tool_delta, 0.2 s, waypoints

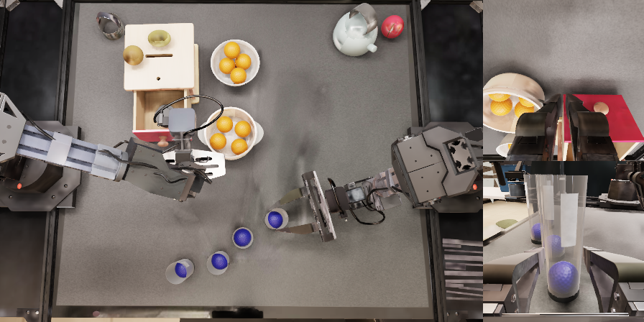R 79 887 35, -96 4 -28, -28 -1 96, 42. L -107 861 157, -4 93 36, -100 -2 -7, 4. Camera 943, 0 98 18, 100 0 0

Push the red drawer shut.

R500500500500500500521 L506524509502495503499
